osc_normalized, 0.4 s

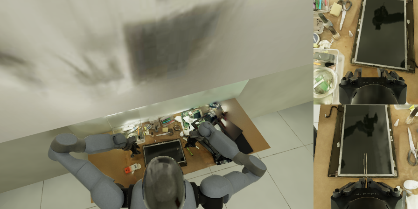R 394 -208 76, -8 38 -92, 98 17 -1, 4. L 373 159 93, 11 -38 -92, -96 -29 0, 41. Camera -92 13 1389, 57 0 -82, -3 -100 -2

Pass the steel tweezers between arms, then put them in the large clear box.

[0.008, 0.295, 0.044, 0.029, 0.002, -0.005, 1.00, 0.029, -0.192, 0.087, -0.029, -0.005, -0.050, 0.18]
